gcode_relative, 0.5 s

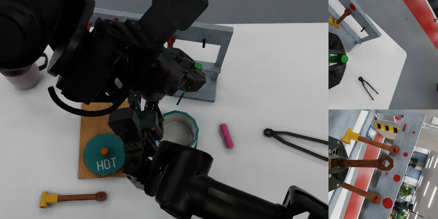R 562 19 126, 98 -1 -19, 5 -95 31, 12. L 452 -74 345, 39 -56 -73, -83 -56 -1, 15. Camera 147 2 865, 41 -4 -91, -2 -100 3

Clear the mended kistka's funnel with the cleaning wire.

T1 G91 G1 X-38.7 Y-4.1 Z9.6 A-15.3 B-7.2 C12.3 S0.0
T2 G91 G1 X0.0 Y0.0 Z0.0 A0.0 B0.0 C0.0 S0.0
